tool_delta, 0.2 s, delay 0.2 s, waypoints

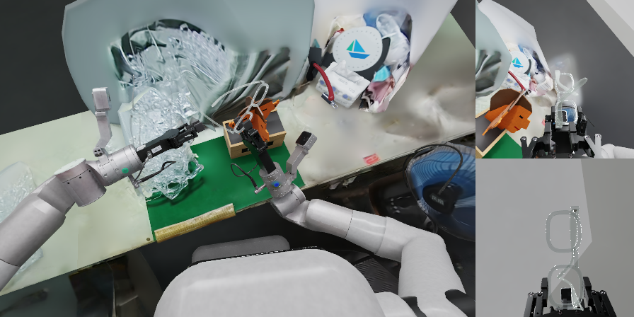R 15 529 293, -47 -70 54, -38 71 59, 46. L -92 511 279, 86 3 51, 36 -74 -57, 24. Camera 844, 0 93 37, 100 0 0

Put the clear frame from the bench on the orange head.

R500500500500500499454 L499499491501499500501
